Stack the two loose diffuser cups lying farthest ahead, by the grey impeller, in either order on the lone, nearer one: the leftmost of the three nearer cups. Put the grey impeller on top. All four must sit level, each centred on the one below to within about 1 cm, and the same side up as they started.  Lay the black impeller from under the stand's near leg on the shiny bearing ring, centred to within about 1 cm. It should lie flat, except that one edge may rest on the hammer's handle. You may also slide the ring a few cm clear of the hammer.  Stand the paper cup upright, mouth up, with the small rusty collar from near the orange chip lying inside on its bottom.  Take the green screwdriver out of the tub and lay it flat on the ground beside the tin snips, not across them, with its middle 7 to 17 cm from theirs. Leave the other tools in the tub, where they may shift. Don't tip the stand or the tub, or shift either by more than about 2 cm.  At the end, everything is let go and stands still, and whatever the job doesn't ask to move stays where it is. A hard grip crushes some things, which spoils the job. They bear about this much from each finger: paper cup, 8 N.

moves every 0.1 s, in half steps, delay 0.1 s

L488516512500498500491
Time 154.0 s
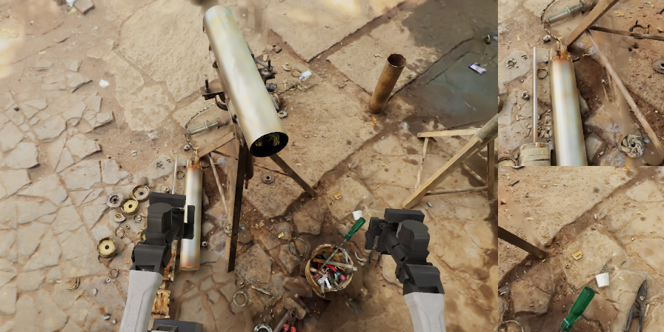C562 R597745320503568573600502494073 L446745331508568573599500489073

L475534522498494499491
L458572539494490500486
L441614547483488499493
L434650548474488500485
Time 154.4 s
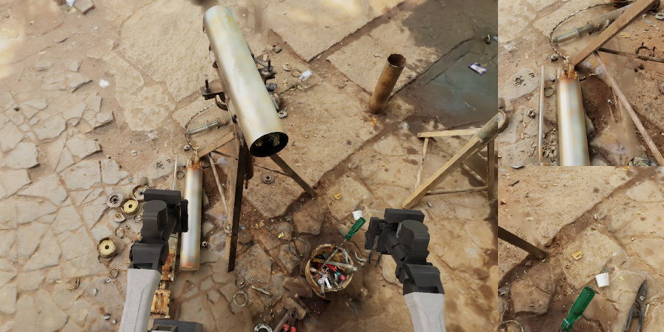C562 R597745320503568573600502494073 L442745338505562578600500493054

L433658546474488500494
L435650546477490499485
L436648544477488499493
L435650542477488497485
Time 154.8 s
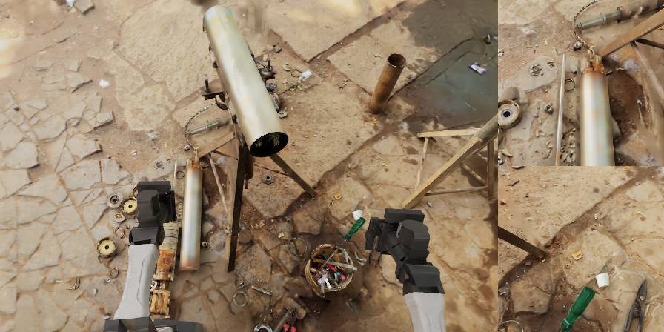C562 R597745320503568573600502494073 L429765352498567575600500503027

L435648540479488498494
L433644541479488498495
L434636544482488497500
L432626554486486498500
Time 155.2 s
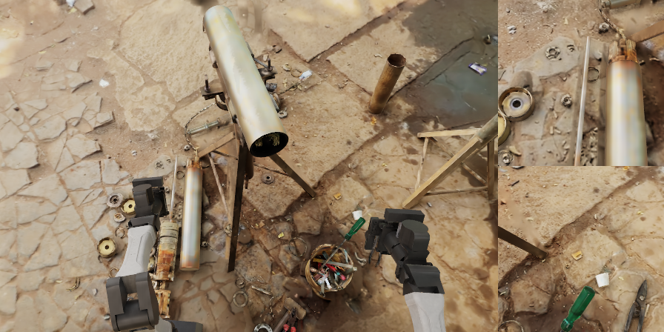C562 R597745320503568573600502494073 L419783360493571570599499510022

L431616560488486497500
L431618560488486497500
L428622557488484497500
L428624552488482497500
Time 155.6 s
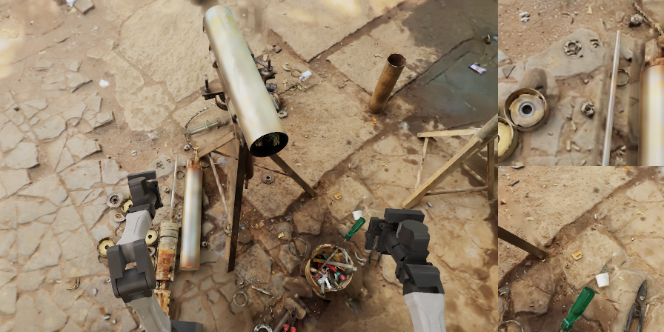C562 R597745320503568573600502494073 L407802373489574566598499518022

L429624550488482497500
L434616544488482497500
L441608536487482499500
L455590520487486499500
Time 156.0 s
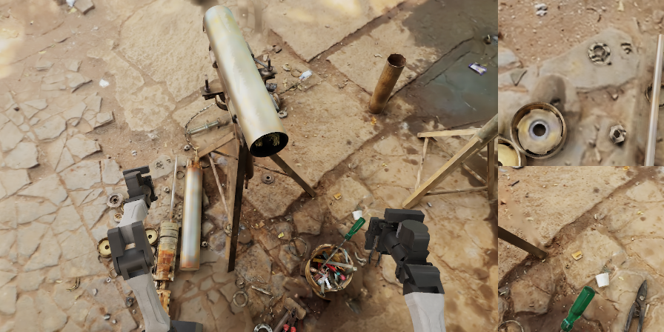C562 R597745320503568574600502494073 L398815383485575564597499524022

L464580509488488497500
L476562494490490498500
L485550485490492498500
L491546479490494498500
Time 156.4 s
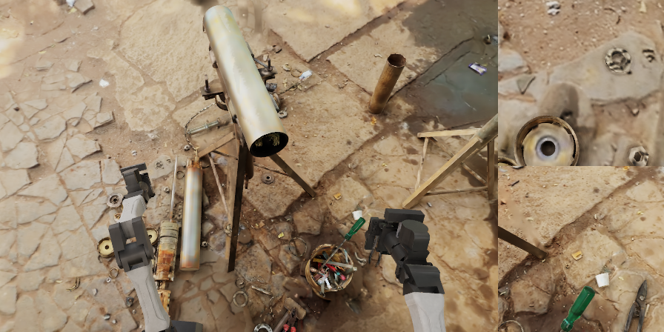C562 R597745320503568574600502494073 L393821388482576563596499528022

L493544480490494498500
L495546476490494498500
L495546476490494498500
L496542479490496498500
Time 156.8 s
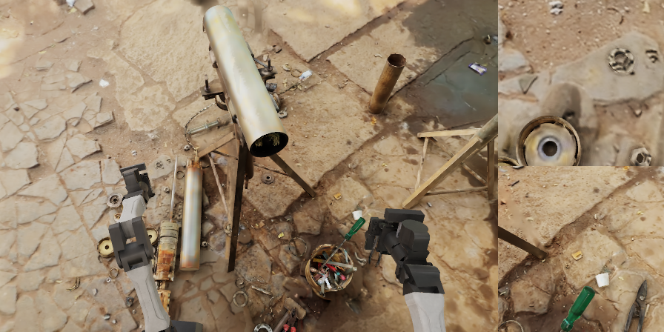C562 R597745320503568574600502494073 L393823388482577562596499529022

L496530483493498497500
L498514490
hold
L502496501
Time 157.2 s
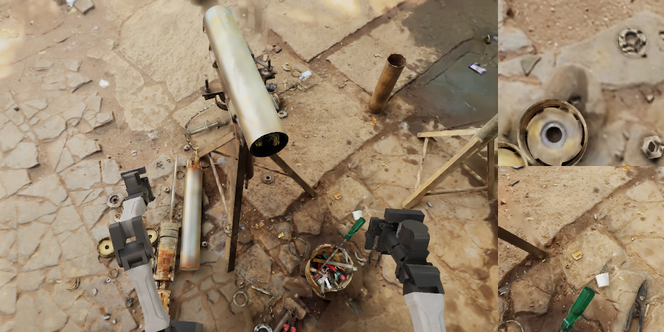C562 R597745320503568574600502494073 L392827385482579559595499531022

L504496502
L504496502
L504496502
L504496502
L504496502
L502496501
L502496501
L502496501
L502496501
L502496501
L502496501
L502496501
L502496501
L502496501
L496510524
L491526548
L485538567
L487554555
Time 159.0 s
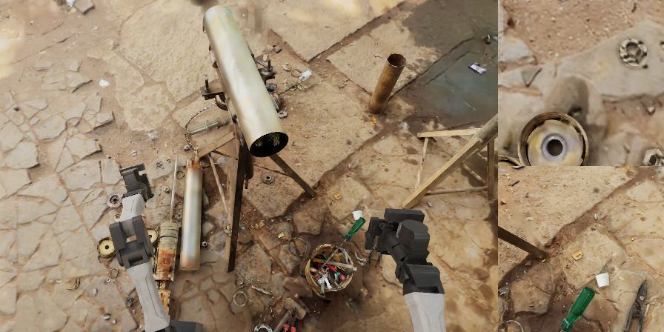C562 R597745320503568574600502494073 L389827392481578560595499531022

L492558535
L496556524497500501500
L498548521
L500544515
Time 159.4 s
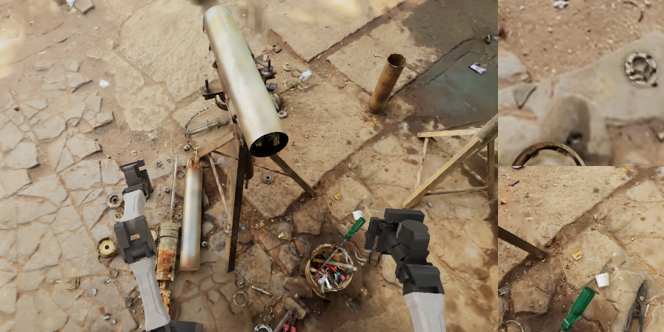C562 R597745320503568574600502494073 L388833397481578559595499531022

L502542510
L506544502
L507542499
L507542499
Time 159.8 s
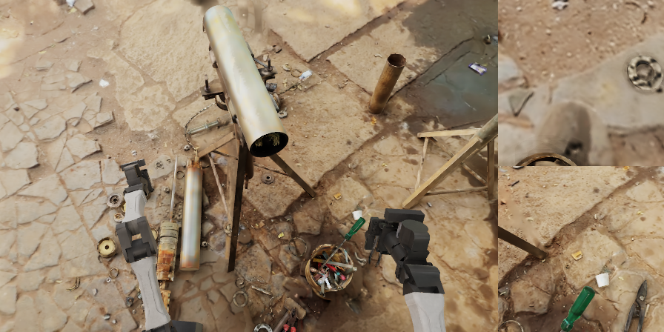C562 R597745320503568574600502494073 L387836398481578560595499531022

L506542500
L506540502
L506534502
L507528503
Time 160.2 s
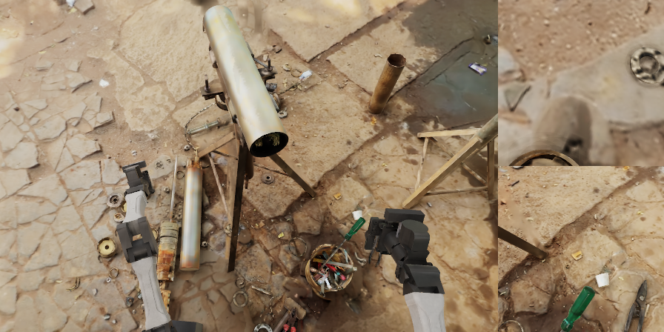C562 R597745320503568574600502494073 L388839398482579559595499531022

L506522502
L505520504
L505520504
L505520504
L506520502
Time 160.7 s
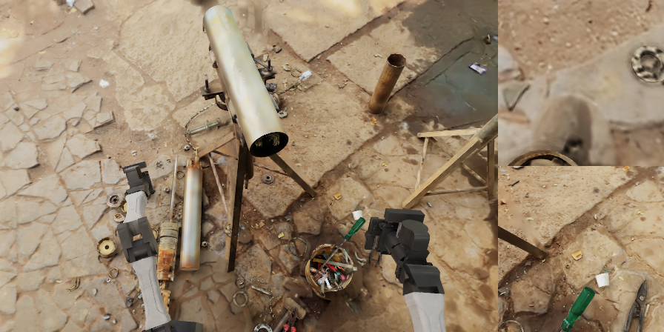C562 R597745320503568574600502494073 L388840398481578559595499531022

L506514500
L504506502
hold
hold
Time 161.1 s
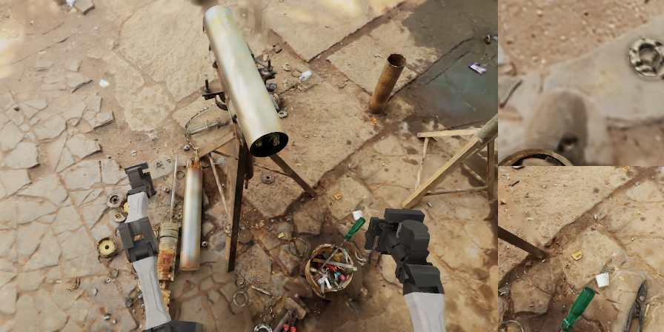C562 R597745320503568574600502494073 L389842398482579559595500530022

hold
hold
hold
L498500499500500500478
L498500499500500500478
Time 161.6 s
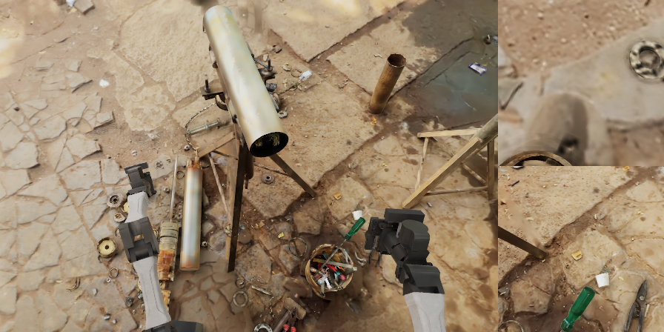C562 R597745320503568574600502494073 L388842399481579559595500530008

L501502498500500500492
L501502498
hold
hold
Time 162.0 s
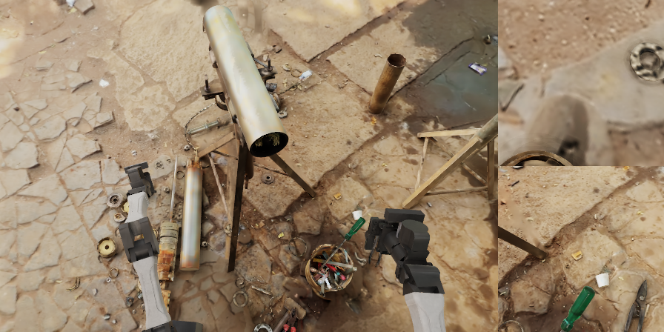C562 R597745320503568574600502494073 L388842399481578559595500530003

L501494498
L500486500
L499476502
L497466503
L497446503
L496424505
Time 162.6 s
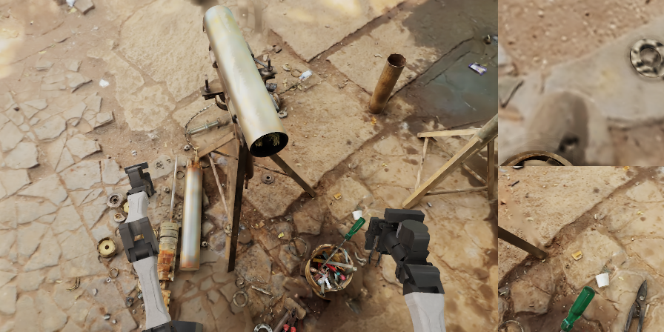C562 R597745320503568574600502494073 L388842398481579558595500530003

L497402503
L497382507506500500497
L488374502510498502497
L482376492512496503497
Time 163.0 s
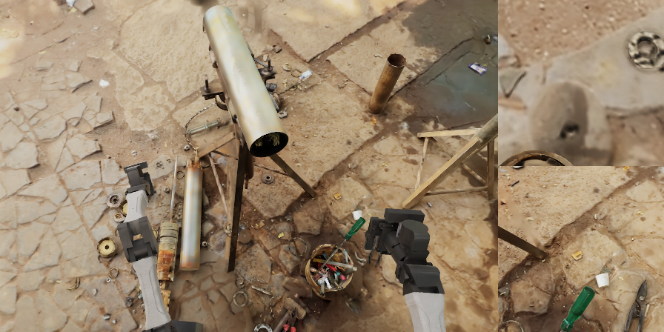C562 R597745320503568574600502494073 L389836395482581555595500530003

L474400454512490503497
L467424423510484502497
L455444385505478498497
L443452367503474499497
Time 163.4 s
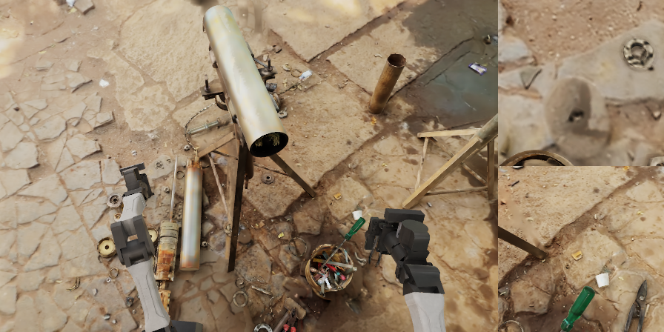C562 R597745320503568574600502494073 L389829388480579558594499533003

L441450362504472500497
L446446366506474500497
L450444371508474501497
L452446371508476501497
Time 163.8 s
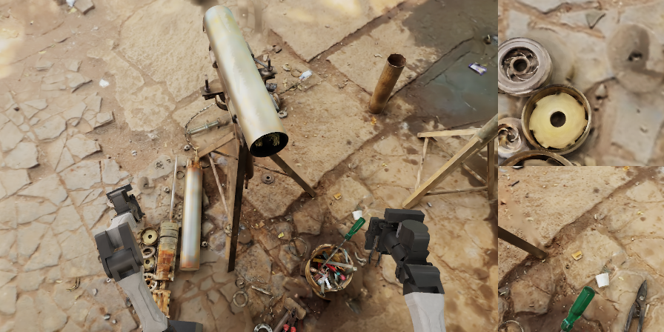C562 R597745320503568574600502494073 L381828361473580553588498547003

L453452369506476500497
L455456370506476500497
L461460386506480500497
L467460399506484500497
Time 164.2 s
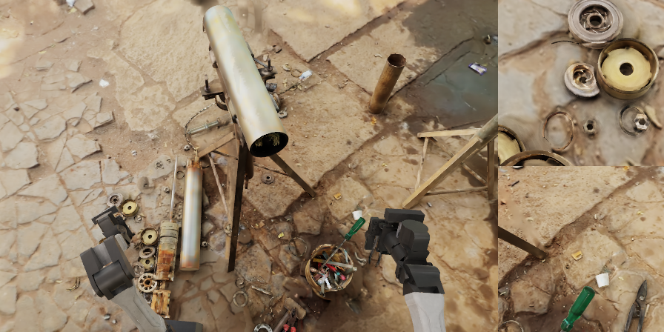C562 R597745320503568574600502494073 L375826341467581549582498558003

L474462428508490501497
L479462448507494503497
L486464477507498503497
L491466492507502505497
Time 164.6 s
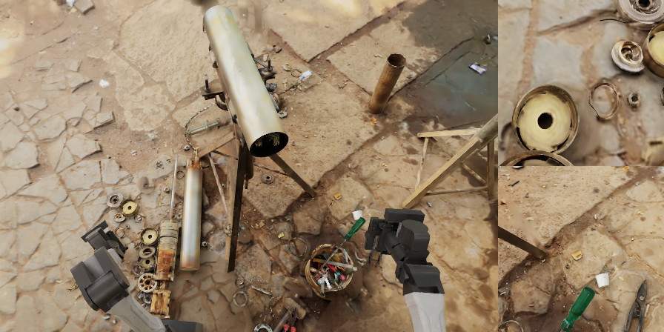C562 R597745320503568574600502494073 L372825328464581546576497564003

L494466500507502505497
L494468500507502505497
L494468500507502505497
L494468500507502505497
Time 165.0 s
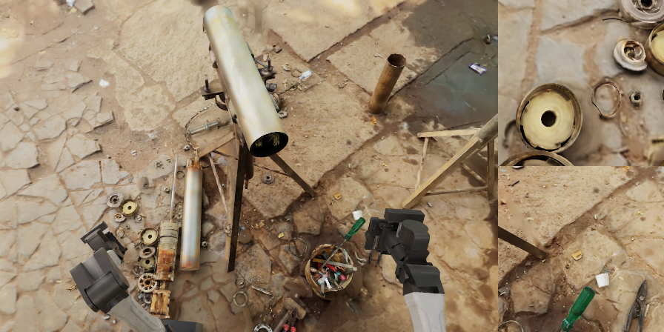C562 R597745320503568574600502494073 L372825328464581547577497564003

L491472501505502504497
L494484500
L499496497
L503502497
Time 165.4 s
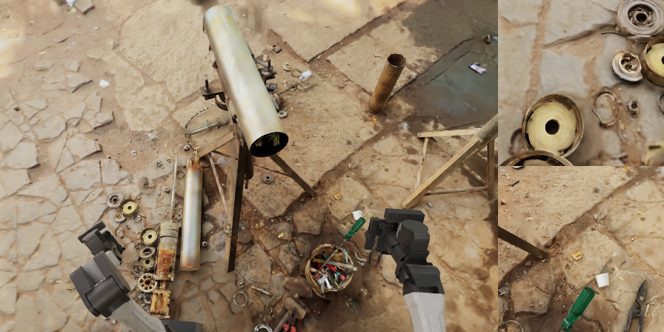C562 R597745320503568574600502494073 L371821328463578549577497563003

L503502497
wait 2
L481512520
L461522540
L463522541
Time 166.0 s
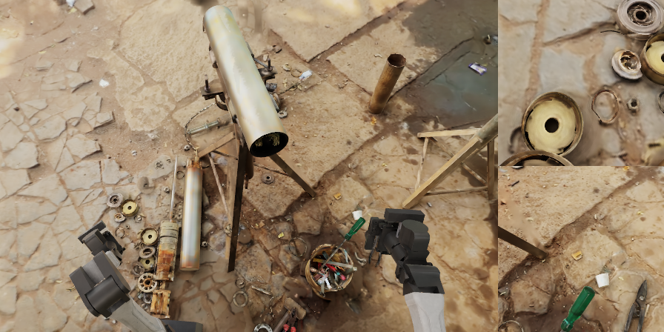C562 R597745320503568574600502494073 L369821330463578550578497563003

L461532542
L465540537
L462542538
L470544531
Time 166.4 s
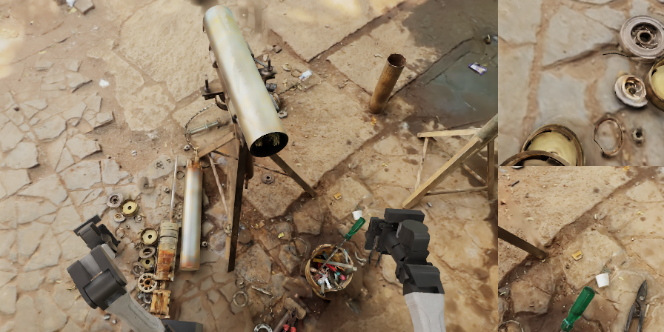C562 R597745320503568574600502494073 L364823336462578550578497563003

L476544525
L481548518497498497497
L488540512
L492538508
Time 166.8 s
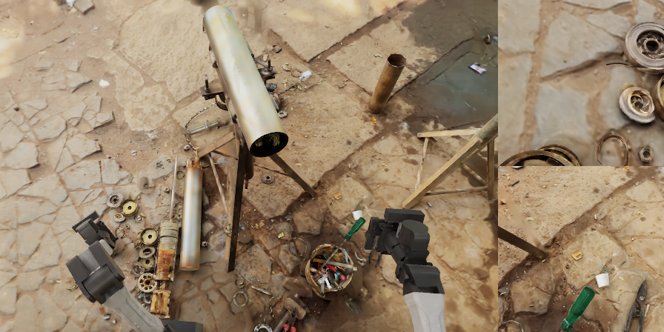C562 R597745320503568574600502494073 L360826339462578550577497563003

L493536506
L493538506
L493540506
L492540508
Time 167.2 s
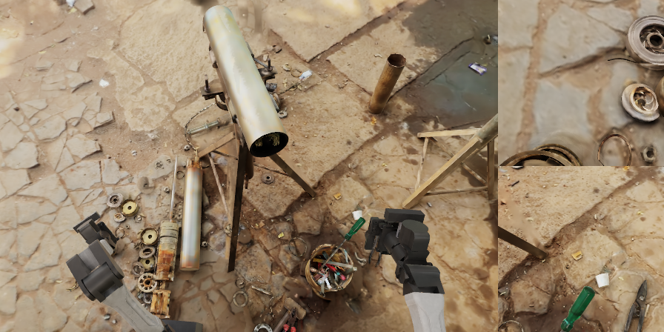C562 R597745320503568574600502494073 L360829339463579549577497563003

L492538508
L492532508
L492526508
L492522508
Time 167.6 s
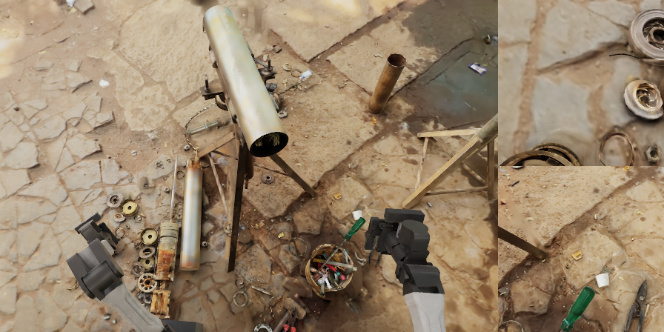C562 R597745320503568574600502494073 L361831339463579549577497563003

L492520508
L492522508
L497518503
L497512501
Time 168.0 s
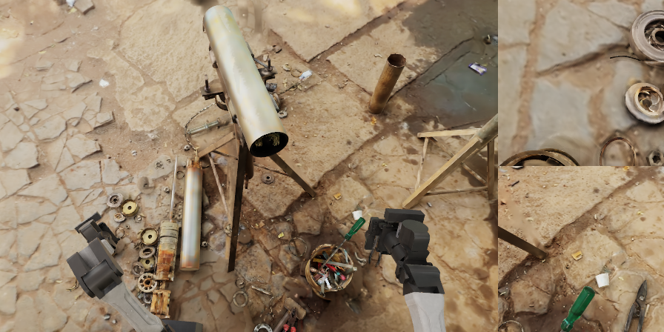C562 R597745320503568574600502494073 L360834340463579549577497563003

L497504501
hold
hold
hold
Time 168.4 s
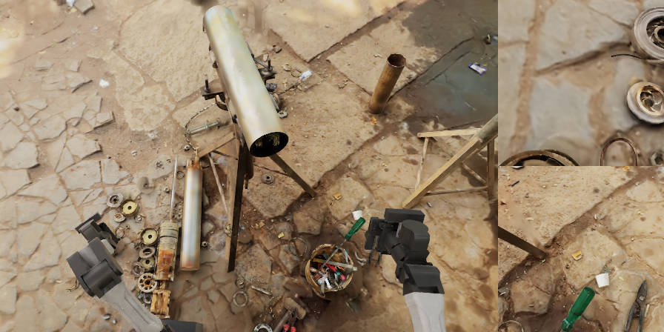C562 R597745320503568574600502494073 L360834340463579549577497564003

hold
L500500500500500500516
L500500500500500500516
L501502498500500500515
hold
L503504497
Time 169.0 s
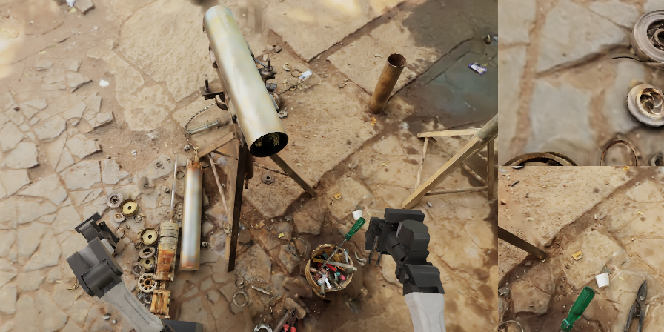C562 R597745320503568574600502494073 L359834341463578550577497564019

L503504497
L503490497
L503478497
L503460497
L500442500
L494420508505500504500
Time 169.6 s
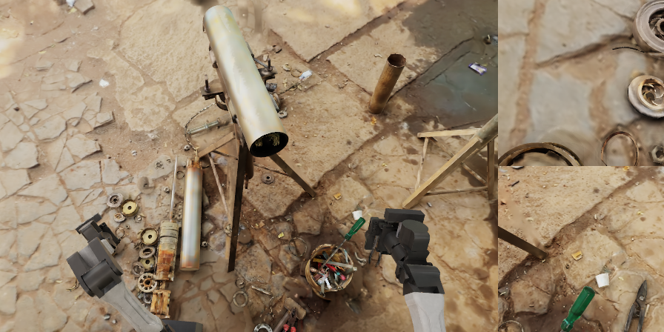C562 R597745320503568574600502494073 L361834339465581547577497564019

L490404513508500506500
L505408530507506505500
L522418546503510503500
L546446582499520502500
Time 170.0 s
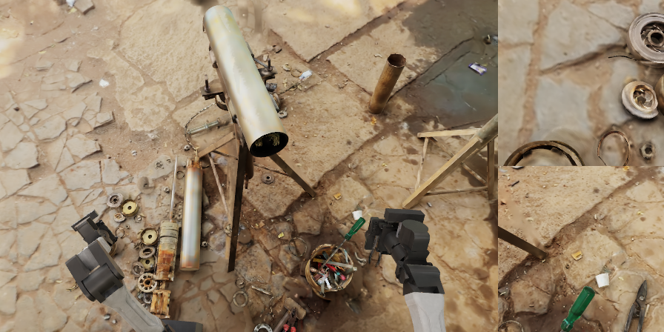C562 R597745320503568574600502494073 L361826339466582546577497564019

L567464615497526503500
L580482634497532503500
L588514620491530501500
L583534587486524496500
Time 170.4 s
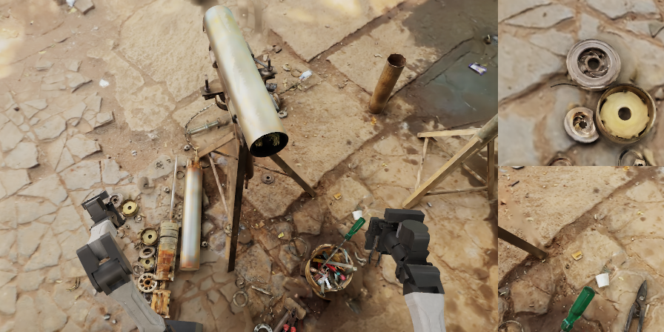C562 R597745320503568574600502494073 L372822360474582550587497550019

L569534573486520498500
L549518560491516501500
L537506552495514502500
L524498530497508503500
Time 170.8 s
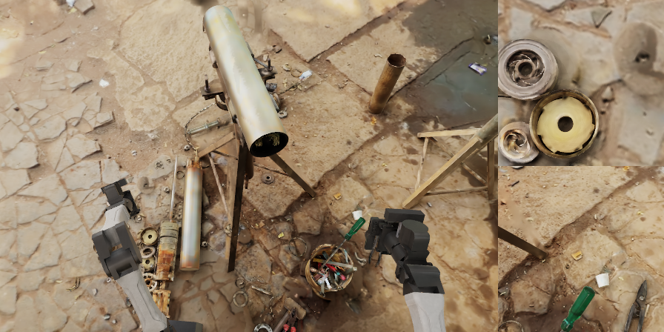C562 R597745320503568574600502494073 L381827370480586547591498542019

L515500515497506503500
L512502503
L511504500
L513504501
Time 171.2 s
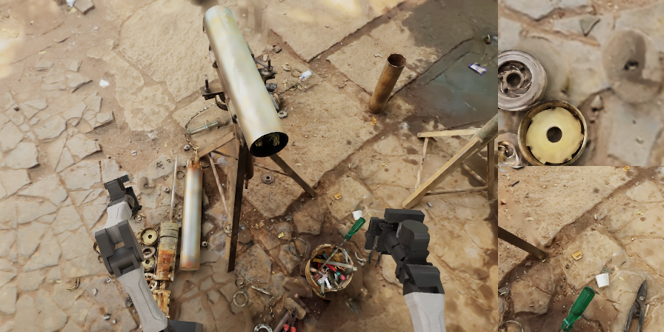C562 R597745320503568574600502494073 L381826372480586547591498541019

L513504501
L510502502
L507500503
L504498502
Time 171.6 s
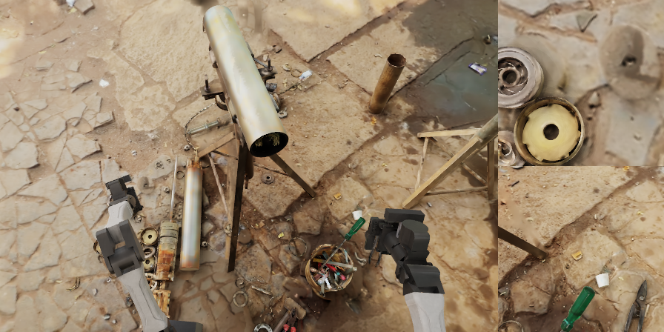C562 R597745320503568574600502494073 L383827372481586546592499540019

hold
hold
hold
L490514519
L479530539
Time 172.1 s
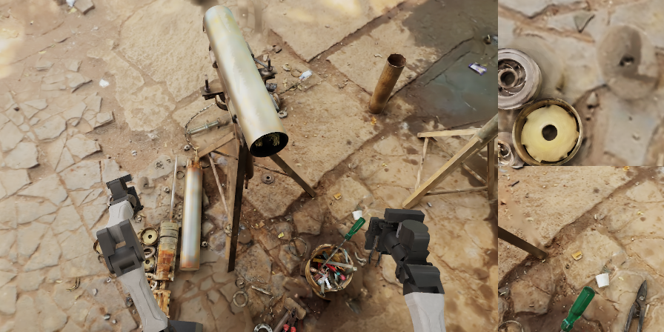C562 R597745320503568574600502494073 L382827372480587546592500540019

L473542549
L477542540
L480532531
L482526523503498499500
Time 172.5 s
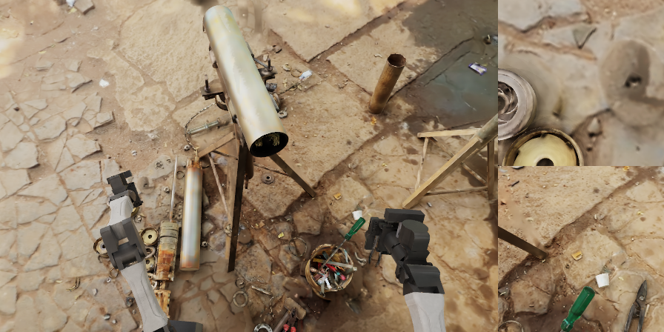C562 R597745320503568574600502494073 L379833379481587546592500539019

L484522517
L487522510
L492522503
L494522498
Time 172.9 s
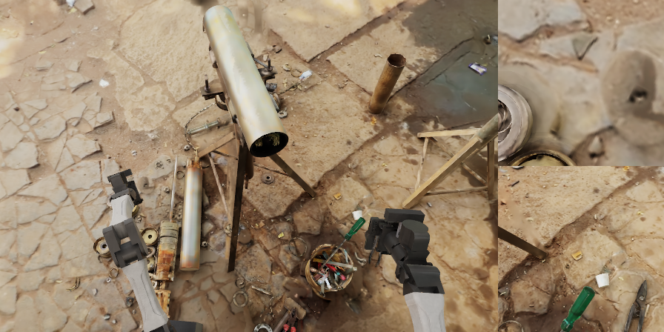C562 R597745320503568574600502494073 L378837383480586547592500539019

L494518498
L492518499
L491518501
L493516501
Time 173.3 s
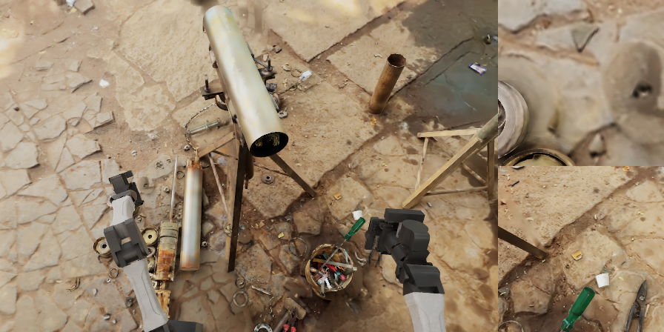C562 R597745320503568574600502494073 L378840382481587545592500539019

L492510503
L492504503
L491500505
L491498505
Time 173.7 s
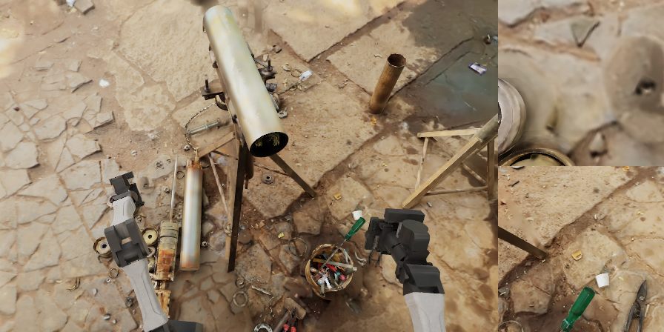C562 R597745320503568574600502494073 L378842382481587545592500539019

L491500505
L490500502
L495500502
hold
hold
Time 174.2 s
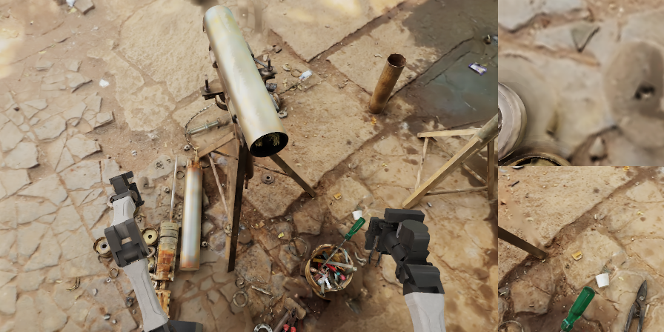C562 R597745320503568574600502494073 L378842383480586546592500539019

hold
hold
L498502499500498500481
L499502497500498500481
L499502497500498500495
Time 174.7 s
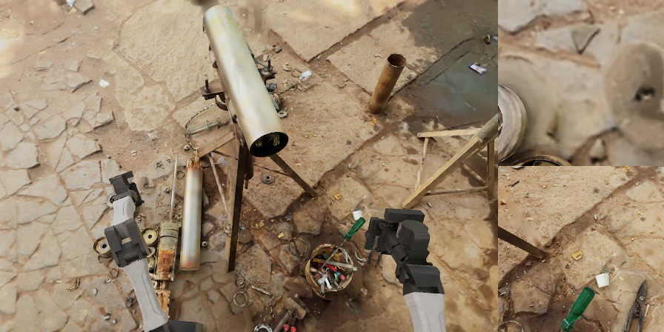C562 R597745320503568574600502494073 L378842383480586547592500539002

hold
L502502496
L500502496
L499496497
L498488499
L499480502
L498470504
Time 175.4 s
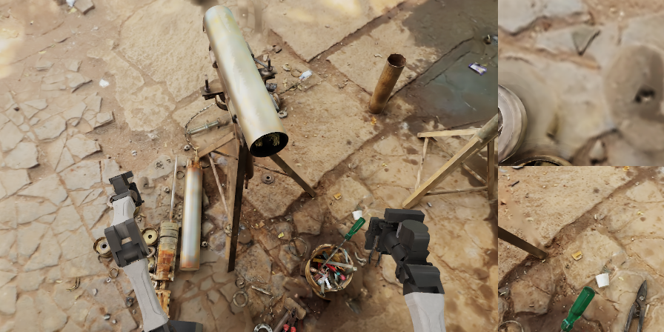C562 R597745320503568574600502494073 L378842383480586547592500540002

L498450504
L498432506
L498412506
L495392511506500502498
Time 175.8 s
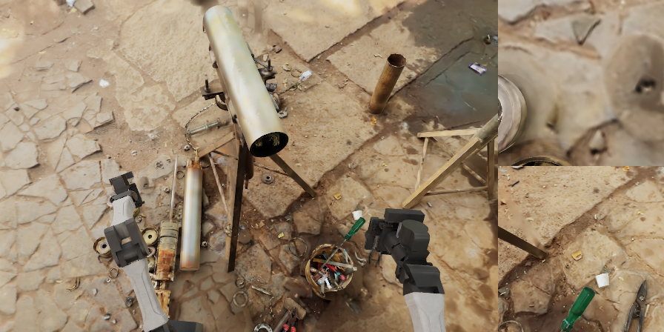C562 R597745320503568574600502494073 L379841380482589543592500540002

L488372508507498503498
L484362502509498504498
L479380474509492504498
L478406445509488504498
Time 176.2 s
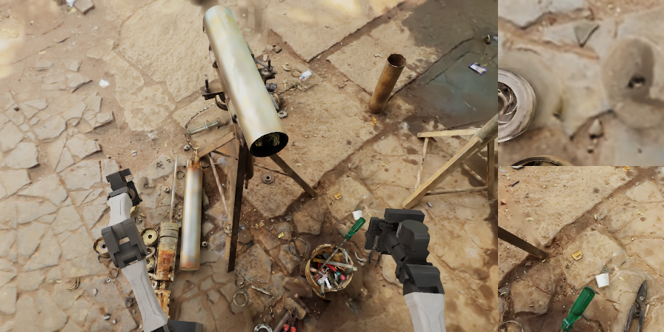C562 R597745320503568574600502494073 L379831379482589542591499541002

L476428412507480503498
L478438389506476502498
L476438377506474502498
L473432378507474503498
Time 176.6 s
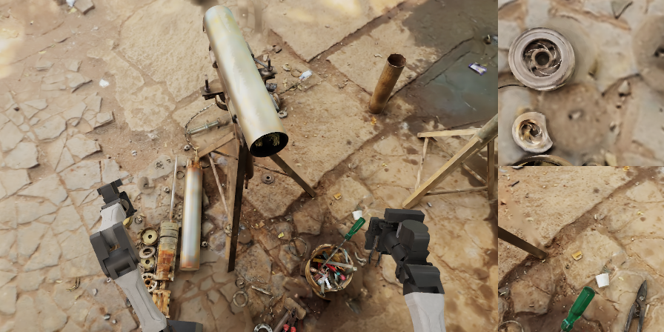C562 R597745320503568574600502494073 L377827362479589541587498549002

L472430382509474504498
L473432384511474505498
L477438399509476504498
L481446412509480504498
